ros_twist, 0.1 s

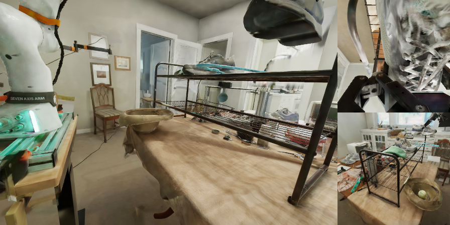R 633 -478 474, 62 0 -78, -4 100 -3, 72. Camera 190 -673 275, 47 86 -21, 88 -47 5

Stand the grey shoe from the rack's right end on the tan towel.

twist: {linear: {x: 0.000, y: 0.000, z: 0.000}, angular: {x: 0.00, y: 0.00, z: 0.00}}
gripper: {position: 0.033}
